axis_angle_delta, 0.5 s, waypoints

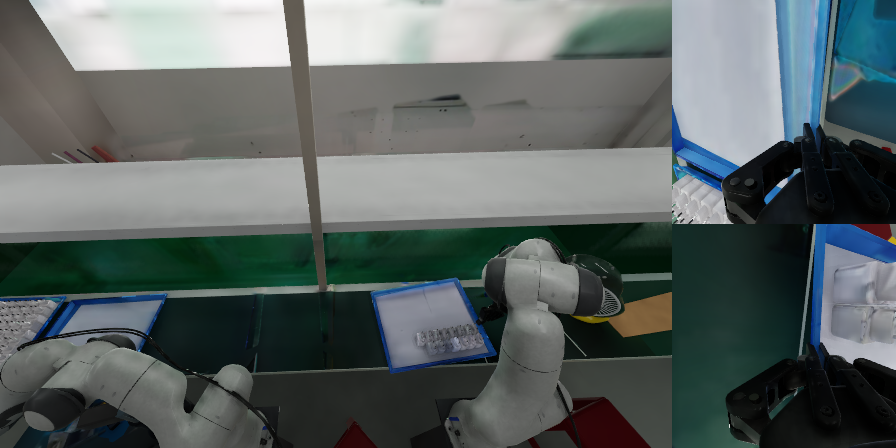R 339 -545 46, -19 48 -86, -9 86 50, 7. L 187 1156 43, 43 4 -90, -90 -2 -43, 7. Camera -100 75 1142, 69 -2 -72, -3 -100 -1

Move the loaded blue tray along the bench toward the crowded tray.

right position: -0.7 6.4 0.8; rotation: -0.16 0.06 -0.99 2.7; gripper: 0.0
left position: 6.4 -5.2 -0.1; rotation: 0.38 0.70 -0.61 0.8; gripper: 0.0
